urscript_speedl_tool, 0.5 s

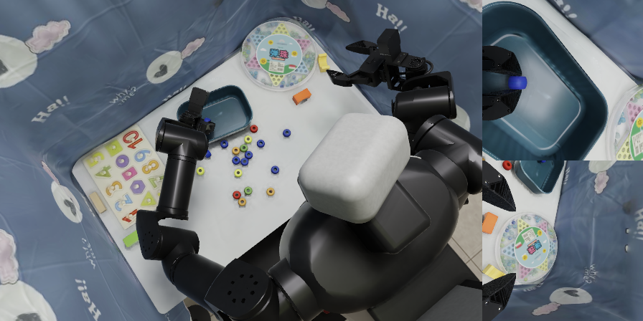R 278 910 531, -62 57 54, 64 -4 77, 92. L -122 1130 410, 18 88 45, 93 0 -36, 20. Camera 1157, 0 97 23, 100 0 0

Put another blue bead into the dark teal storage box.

speedl(in_tool([0.000, 0.000, 0.000, 0.00, 0.00, 0.00]), a=5) # right
rq_move(0) # right
speedl(in_tool([0.040, 0.039, -0.062, -0.02, -0.01, 0.04]), a=5) # left
rq_move(150) # left
